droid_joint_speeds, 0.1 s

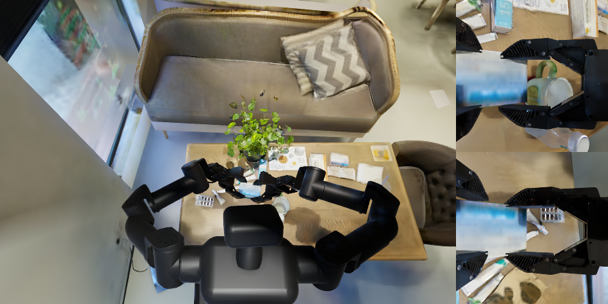R joints -66 -58 93 -118 -48 30 20, 374 -48 127, 8 64 -77, 99 -13 0, 68. L joints -47 41 -68 -108 16 36 -52, 380 -4 127, -9 -64 -76, -99 14 0, 68. Camera -82 37 1398, 47 3 -88, 3 -100 -2

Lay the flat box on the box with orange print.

[0.00, 0.00, 0.00, 0.00, 0.00, 0.00, 0.00, 0.42, 0.00, 0.00, 0.00, 0.00, 0.00, 0.00, 0.00, 0.17]
